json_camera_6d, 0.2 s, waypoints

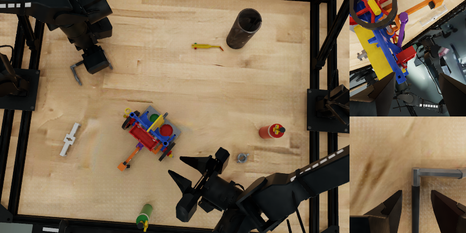R -248 -197 765, 4 18 98, 47 87 -18, 29. L 8 119 593, -80 -41 43, -59 58 -56, 43. Camera 756, 0 -12 -99
{"right": {"position": [-0.248, -0.197, 0.765], "rotation": [0.883, -0.466, 0.052, 0.467, 0.865, -0.181], "gripper": 0.029}, "left": {"position": [0.008, 0.119, 0.593], "rotation": [0.017, 0.707, 0.707, -0.593, 0.577, -0.562], "gripper": 0.043}}

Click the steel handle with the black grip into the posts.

{"right": {"position": [-0.248, -0.196, 0.770], "rotation": [0.883, -0.465, 0.054, 0.467, 0.866, -0.176], "gripper": 0.029}, "left": {"position": [0.008, 0.119, 0.593], "rotation": [0.018, 0.708, 0.706, -0.593, 0.576, -0.562], "gripper": 0.044}}
